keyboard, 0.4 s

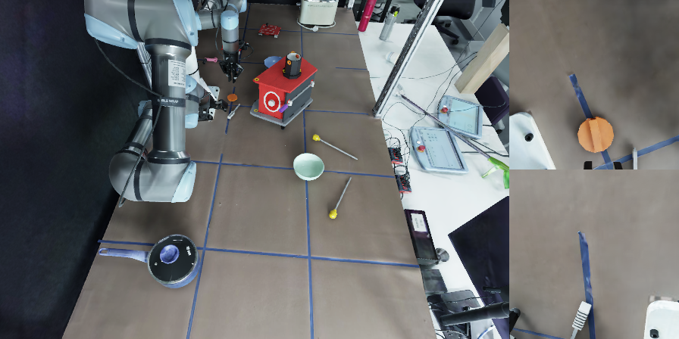R -175 938 1000, 28 85 44, -96 24 14, 87. L -108 899 1193, -2 100 -4, 89 0 -45, 21. Camera 1024, 1 82 57, 100 -1 0

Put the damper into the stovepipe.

L> a2 f8 i1 q3 l1 x1
